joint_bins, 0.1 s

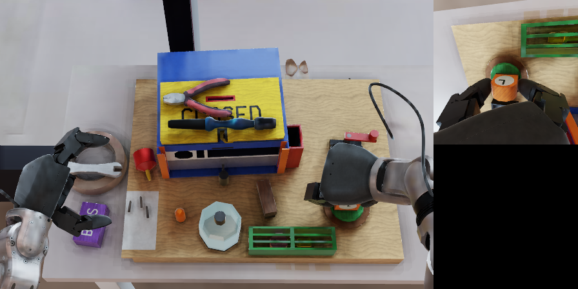R joints -66 -47 81 49 -56 -50 -31, 330 -173 60, 7 -20 -98, 3 98 -19, 37, tips -12 54 128, -13 99 125, -47 34 57. L joints -2 47 -1 -6 -2 4 -4, 313 181 148, 24 -88 -41, 92 7 38, 95, tips 36 23 118, 36 134 125, 51 33 44. Camera 3 2 892, 45 3 -89, 4 -100 -1

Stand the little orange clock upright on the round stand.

128 128 128 128 128 128 128 111 128 128 128 128 128 128 128 128 128 128 128 128 128 128 128 128 255 128 128 128 128 128 128 128 128 128
